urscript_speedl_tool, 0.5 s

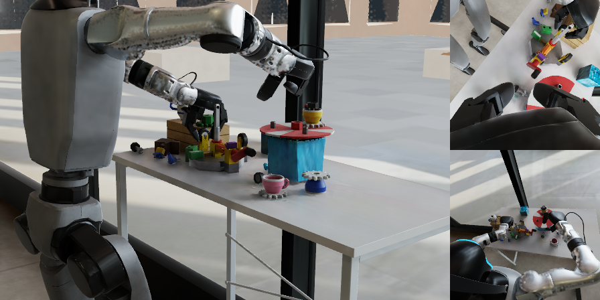R 84 177 1270, -46 76 45, 36 -30 88, 23, tips -25 64 124, -24 93 117, -53 38 50. L -48 317 1518, 1 100 -1, 85 -1 52, 33, tips 22 62 122, 25 101 125, 50 39 48. Camera 372, 0 22 97, 100 -1 0

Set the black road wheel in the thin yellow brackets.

speedl(in_tool([0.000, 0.000, 0.000, 0.00, 0.00, 0.00]), a=5) # right
rq_move(178) # right
set_thumb([0.000, 0.000, 0.000]) # right
set_index([0.000, 0.000, 0.000]) # right
set_middle([0.000, 0.000, 0.000]) # right
speedl(in_tool([0.001, -0.006, 0.011, -0.01, 0.00, 0.00]), a=5) # left
rq_move(255) # left
set_thumb([0.000, 0.000, 0.000]) # left
set_index([0.000, 0.000, 0.000]) # left
set_middle([0.000, 0.000, 0.000]) # left
